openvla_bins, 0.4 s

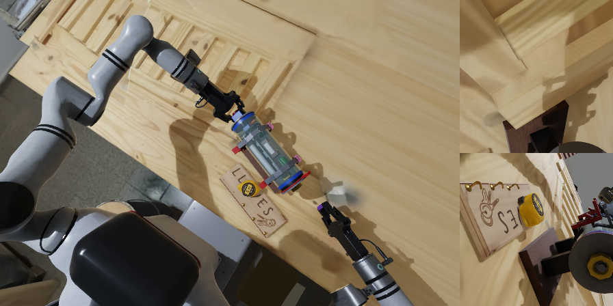R 258 153 633, -42 -72 55, 2 -61 -79, 27. L 23 -110 686, 72 50 48, 69 -62 -37, 32. Camera 763, -10 -20 -97

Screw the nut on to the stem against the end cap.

128 118 127 148 122 125 0 128 128 128 128 128 128 0
